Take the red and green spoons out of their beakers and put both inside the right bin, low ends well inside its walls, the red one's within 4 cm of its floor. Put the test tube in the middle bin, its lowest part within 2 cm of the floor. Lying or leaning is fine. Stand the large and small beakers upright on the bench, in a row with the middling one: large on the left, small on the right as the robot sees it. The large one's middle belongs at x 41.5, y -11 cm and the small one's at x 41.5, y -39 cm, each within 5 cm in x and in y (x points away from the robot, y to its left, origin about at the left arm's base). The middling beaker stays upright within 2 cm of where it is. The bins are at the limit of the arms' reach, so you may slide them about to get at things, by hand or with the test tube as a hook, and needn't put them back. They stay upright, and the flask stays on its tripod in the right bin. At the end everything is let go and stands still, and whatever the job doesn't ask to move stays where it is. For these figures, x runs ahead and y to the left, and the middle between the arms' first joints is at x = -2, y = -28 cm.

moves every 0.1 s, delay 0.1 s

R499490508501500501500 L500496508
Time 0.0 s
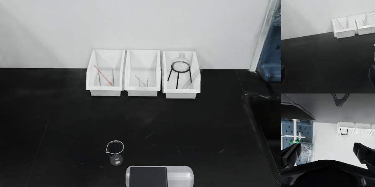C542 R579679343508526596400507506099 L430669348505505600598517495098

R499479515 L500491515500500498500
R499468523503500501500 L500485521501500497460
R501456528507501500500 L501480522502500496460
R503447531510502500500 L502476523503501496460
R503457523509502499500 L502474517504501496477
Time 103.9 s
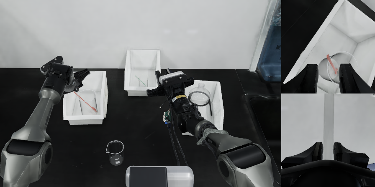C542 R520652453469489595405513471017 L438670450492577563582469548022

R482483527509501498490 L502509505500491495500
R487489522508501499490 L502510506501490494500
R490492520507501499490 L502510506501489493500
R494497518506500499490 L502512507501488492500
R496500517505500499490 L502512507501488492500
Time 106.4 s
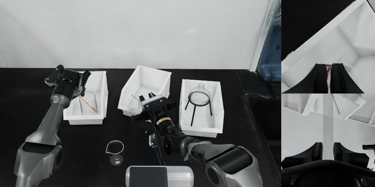C542 R506671439464500593408519465017 L439681457487577562564459565002

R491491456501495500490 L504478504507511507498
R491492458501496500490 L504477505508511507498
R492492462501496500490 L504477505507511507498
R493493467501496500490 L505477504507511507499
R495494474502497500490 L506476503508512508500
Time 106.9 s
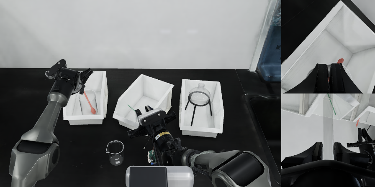C542 R503671424460503592410519460017 L440675458490573568575461553000

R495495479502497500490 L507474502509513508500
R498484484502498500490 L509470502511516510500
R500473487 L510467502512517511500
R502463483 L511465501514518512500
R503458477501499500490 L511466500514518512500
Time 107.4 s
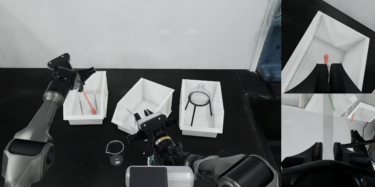C542 R502666416459504591411518459017 L443666457496565576590469531000

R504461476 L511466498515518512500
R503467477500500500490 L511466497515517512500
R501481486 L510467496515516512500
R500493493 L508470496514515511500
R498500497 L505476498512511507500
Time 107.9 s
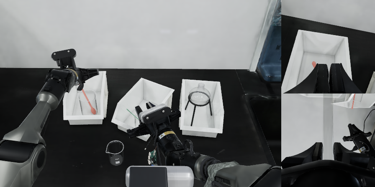C542 R503652409460503591410515460017 L447656455506553584599485503000

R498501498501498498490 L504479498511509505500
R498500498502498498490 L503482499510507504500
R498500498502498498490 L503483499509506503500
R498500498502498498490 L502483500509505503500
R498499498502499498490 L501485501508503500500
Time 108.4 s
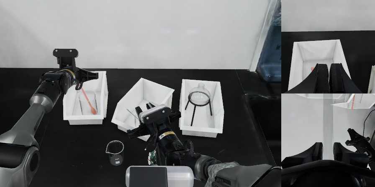C542 R503653409460504591410515460017 L449652452513548587599496487000

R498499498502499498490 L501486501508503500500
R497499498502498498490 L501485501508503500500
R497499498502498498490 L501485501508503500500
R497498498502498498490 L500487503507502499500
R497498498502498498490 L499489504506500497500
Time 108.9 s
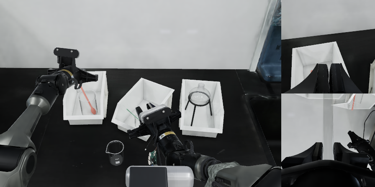C542 R503653409460504592410515460017 L450649450516545588598502481000

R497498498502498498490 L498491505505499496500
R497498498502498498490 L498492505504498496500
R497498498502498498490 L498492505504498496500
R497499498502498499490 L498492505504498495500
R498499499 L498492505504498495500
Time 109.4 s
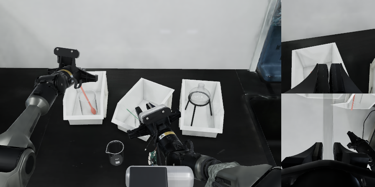C542 R503653409459504591410516459017 L450649450518544588598504479000

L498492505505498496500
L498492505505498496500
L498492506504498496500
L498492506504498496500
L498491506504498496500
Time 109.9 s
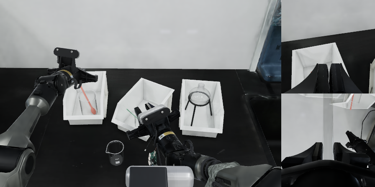C542 R502652408458504591411517458017 L450649450518543588598504479000

L499491506504498496500
R514499498499502500490 L497495506502498496524
R526498496497503500490 L496498507500497496524
R538496495496504500490 L496500507499496497516
R543495494494504500490 L496504507498496497500
